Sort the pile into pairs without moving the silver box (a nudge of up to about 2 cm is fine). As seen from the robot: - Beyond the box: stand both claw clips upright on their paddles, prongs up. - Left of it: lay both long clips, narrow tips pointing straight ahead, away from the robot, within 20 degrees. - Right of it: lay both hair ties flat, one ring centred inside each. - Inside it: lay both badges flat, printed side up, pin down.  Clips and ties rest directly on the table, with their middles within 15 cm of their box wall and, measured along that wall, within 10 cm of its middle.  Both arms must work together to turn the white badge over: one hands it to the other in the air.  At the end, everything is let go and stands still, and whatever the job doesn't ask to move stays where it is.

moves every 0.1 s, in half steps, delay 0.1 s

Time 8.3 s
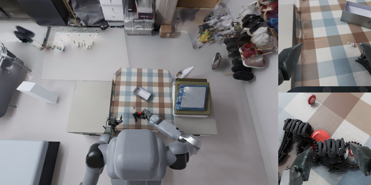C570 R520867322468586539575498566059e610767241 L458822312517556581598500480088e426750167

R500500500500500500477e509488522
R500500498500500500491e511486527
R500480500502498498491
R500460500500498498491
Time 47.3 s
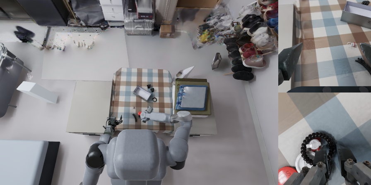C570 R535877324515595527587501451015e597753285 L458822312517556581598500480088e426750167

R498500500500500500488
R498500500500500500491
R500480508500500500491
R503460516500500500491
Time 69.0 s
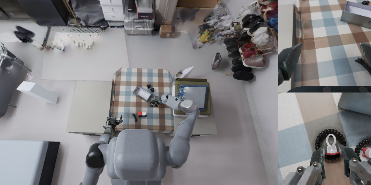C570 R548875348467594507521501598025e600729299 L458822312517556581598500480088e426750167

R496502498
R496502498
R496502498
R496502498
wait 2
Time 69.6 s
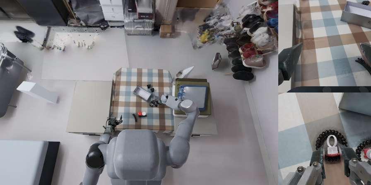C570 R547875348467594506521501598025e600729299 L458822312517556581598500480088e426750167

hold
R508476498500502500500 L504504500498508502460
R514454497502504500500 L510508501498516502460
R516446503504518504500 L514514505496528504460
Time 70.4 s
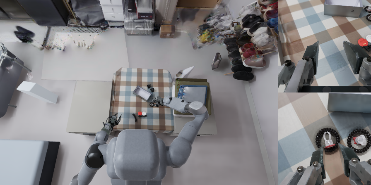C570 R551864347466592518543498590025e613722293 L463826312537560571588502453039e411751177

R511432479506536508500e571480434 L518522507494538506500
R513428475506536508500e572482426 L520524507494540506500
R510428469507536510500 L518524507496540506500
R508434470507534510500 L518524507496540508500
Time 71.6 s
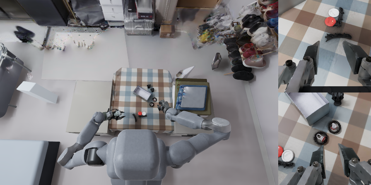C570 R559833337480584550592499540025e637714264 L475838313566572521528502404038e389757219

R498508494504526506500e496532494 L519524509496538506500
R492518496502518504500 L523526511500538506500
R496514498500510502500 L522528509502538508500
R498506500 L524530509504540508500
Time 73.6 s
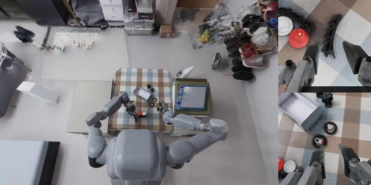C570 R559834337486582555597501522025e636719263 L497865317531586460418503443038e423764282

L492516502504530508500
L500512500504524506500
L500512500502516504500
L496514500502516504500e518478531
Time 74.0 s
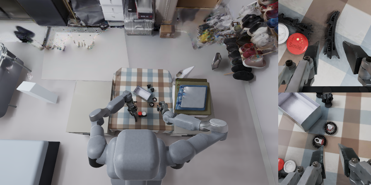C570 R559834337486582555597501522025e636719263 L497868317521588458409502458038e428761288

L498512500502512504500e512474533
L494504502502506504500
L494502502
hold
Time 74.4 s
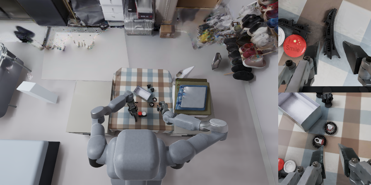C570 R559834337486582555597501522025e636719263 L497870317517589457407500464038e430758292

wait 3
L506512494
L511526485
L513534477
L509536474
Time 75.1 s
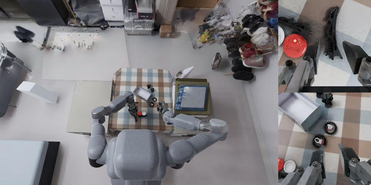C570 R559834337486582555597501522025e636719263 L498872316517589458407501463038e432758292

L503524482e510498505
L501516488e507492510
L496506500500502502472
L500500502500500500471
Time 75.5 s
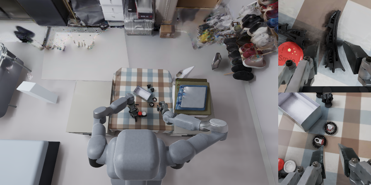C570 R559834337486582555597501522025e636719263 L499877313517589457407500463035e434759292

L502498500500500500479
L502500498500500500490
L502478498500500500490
L502458498500500500490
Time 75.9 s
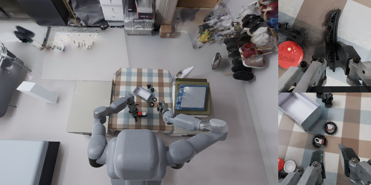C570 R559834337486582555597501522025e636719263 L499876313517589457407500463020e433758293

L504442504e465470516
L506438504e465466520
L500462502
L502486498
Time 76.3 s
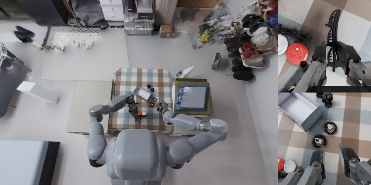C570 R559834337486582555597501522025e636719263 L499866313517589457407500463020e427754295

L502500496
L500500496
hold
L498498506500492500490
L495498516500482500490
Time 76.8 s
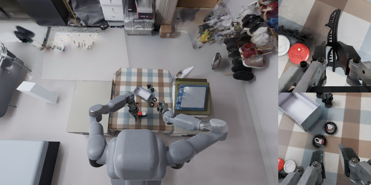C570 R559834337486582555597501522025e636719263 L499866313518589457407500463020e426753295

L492494530500470500490
L492494536498462500490
L492492540500460498490
L492494540500460500490
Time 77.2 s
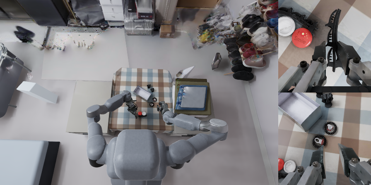C570 R559834337486582555597501522025e636719263 L498864320526589462418500443020e422753293

L490494539500460500490
L496492538500460498490
L492492538500458498490
L492492540500460500490
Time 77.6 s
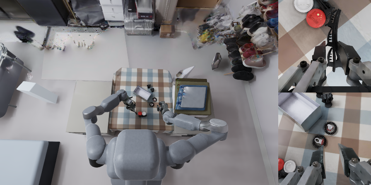C570 R559834337486582555597501522025e636719263 L495863329536589472438501422020e417753290

L492492540500460500490
L494490542500460498490
L490492541498460498490
L492494540498460498490
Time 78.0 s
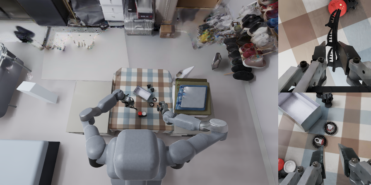C570 R559834337486582555597501522025e636719263 L493861338543589484463501407020e412753287

L492494540500460500490
L492494538500460500490
L494492538500462498490
L492494538500462498490
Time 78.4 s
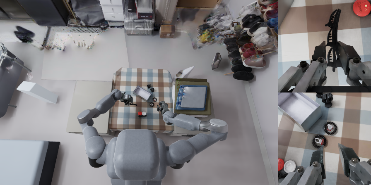C570 R559834337486582555597501522025e636719263 L491860347546589496491500400020e410755284

L490494541500460500490
L492494540500460500490
L492494544500460498490
L491494549500460498490
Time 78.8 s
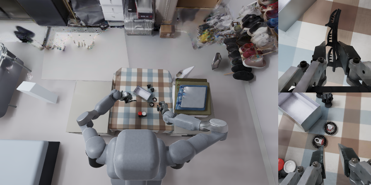C570 R559834337486582555597501522025e636719263 L489859356545589510520501402020e409757280

L491494551500460498490
L493494550500460498490
L491498549498460500490
L491498549498460500490
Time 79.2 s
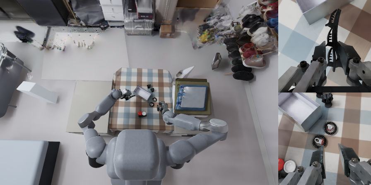C570 R559834337486582555597501522025e636719263 L486858367540589523548501412020e411761278

L491498551500460498490
L487500553500458498490
L487502555498458498490
L487502561498460498490
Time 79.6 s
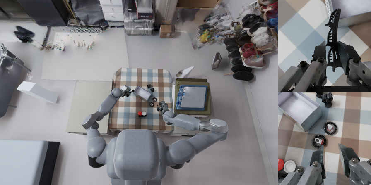C570 R559834337486582555597501522025e636719263 L484857378533588533571500430020e418764278

L477506561500464504490
L481512553500462504490
L492522534500460502490
L491524528500460500490
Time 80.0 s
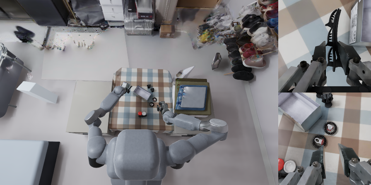C570 R559834337486582555597501522025e636719263 L481858389521588542588501453020e423762284

L497534512498460498490e546516502
L494542504498460498490e546512504
L496546500498464502490
L502546496498470500490
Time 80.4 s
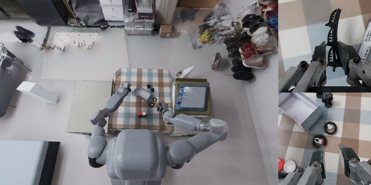C570 R559834337486582555597501522025e636719263 L480864393509588546598501480020e432765285

L500544492498476498490
L494528492498484500490e513496509
L496524494498492500490e503488516
L498518502
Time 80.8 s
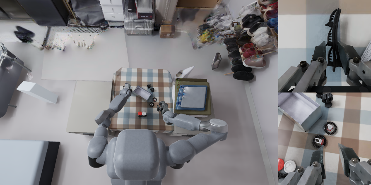C570 R559834337486582555597501522025e636719263 L481871392503589546600500495020e440767285

L496518500
L502516498
L502514500500498500490
L500514500
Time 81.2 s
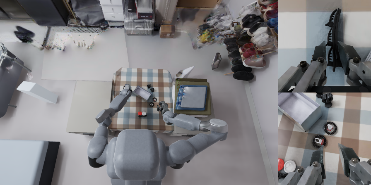C570 R559834337486582555597501522025e636719263 L480874392502589546600500495020e441765287

L502516500e507488516
L500510500e501486516
L496502502500502502514
L498500500500500502511
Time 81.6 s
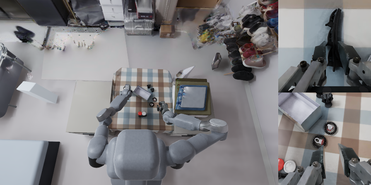C570 R559834337486582555597501522025e636719263 L481877392502589546600500496021e442764289

L498500500500500500508
hold
hold
hold
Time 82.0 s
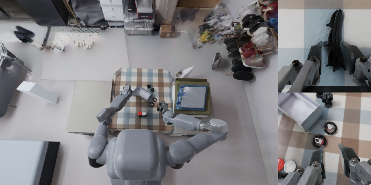C570 R559834337486582555597501522025e636719263 L480877392502589546600500496030e441764289

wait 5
L499476490500504500500
L499452480500510500500
L510452471500524500500
L526462465502534498500
